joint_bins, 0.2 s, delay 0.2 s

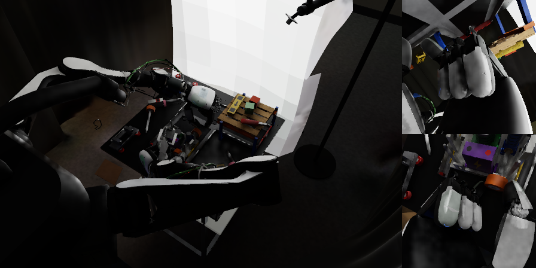R joints -43 -74 34 -95 -25 -74, 331 -22 25, 65 -28 -70, 7 -90 42, 31, tips 36 99 70, 38 43 76, 23 74 6, 39 72 -7, 54 70 -19. L joints 25 -94 110 79 -45 -14, 488 -31 31, -59 -41 -70, 44 -89 15, 14, tips 36 -93 72, 35 -53 74, 19 -74 13, 34 -73 -1, 49 -73 -14. Camera -164 -429 899, 55 34 -77, 53 -85 0

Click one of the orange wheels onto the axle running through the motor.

129 128 129 130 130 127 0 128 128 128 128 128 128 128 128 128 128 128 128 128 128 128 128 128 128 128 128 128 28 128 128 128 128 128 128 128 128 128 128 128 128 128 128 128
